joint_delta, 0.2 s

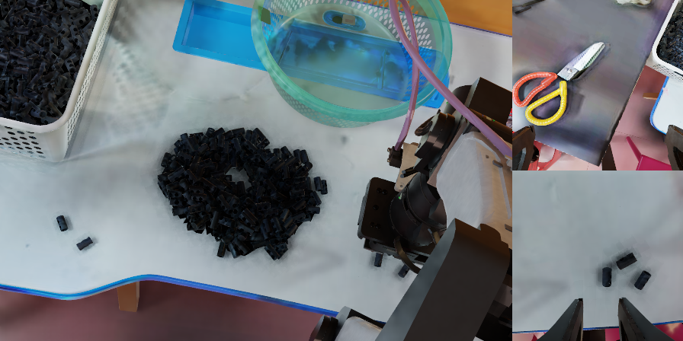R joints -40 71 33 -51 0 -11, 131 -340 53, 2 -1 -100, -49 -87 0, 23. L joints 13 74 91 -79 6 11, 276 277 321, 49 0 -87, 1 -100 1, 90. Camera -40 -31 759, 36 -24 -90, -26 -95 15

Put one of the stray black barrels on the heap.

R494505496492502505499
